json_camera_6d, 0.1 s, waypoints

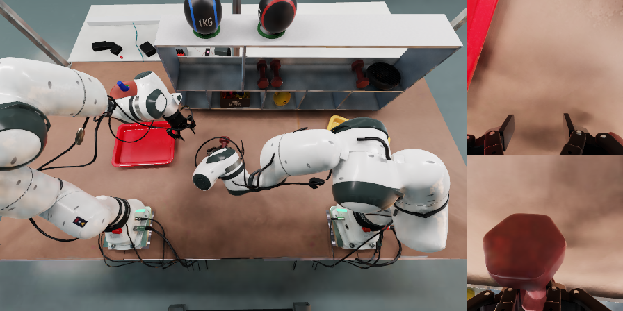R -50 -42 931, 16 -37 91, -99 -4 16, 27. L -233 -101 931, 28 53 80, 83 -56 7, 63. Camera 935, -1 -35 -94
{"right": {"position": [-0.050, -0.042, 0.931], "rotation": [0.025, 0.927, 0.374, -0.987, -0.036, 0.157], "gripper": 0.027}, "left": {"position": [-0.233, -0.101, 0.931], "rotation": [-0.485, -0.644, 0.591, 0.828, -0.556, 0.074], "gripper": 0.063}}

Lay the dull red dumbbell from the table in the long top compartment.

{"right": {"position": [-0.050, -0.040, 0.933], "rotation": [0.029, 0.928, 0.372, -0.987, -0.032, 0.156], "gripper": 0.000}, "left": {"position": [-0.233, -0.101, 0.932], "rotation": [-0.484, -0.644, 0.593, 0.828, -0.556, 0.073], "gripper": 0.062}}
